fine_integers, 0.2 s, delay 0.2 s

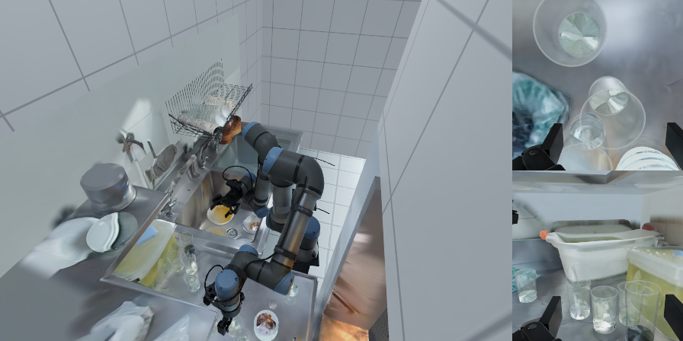R 453 165 577, 41 91 -1, 91 -41 0, 88. L 289 612 498, 0 -1 -100, -34 -94 0, 87. Camera 145 985 1604, 10 -75 -66, -99 -13 0
45298,16455,57705,-15233,-9810,-15107,8760,28870,61245,49821,30882,-5495,30,8715

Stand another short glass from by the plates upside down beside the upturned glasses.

45320,16439,57713,-15247,-9800,-15116,8743,28926,61239,48354,30869,-5495,18,8725
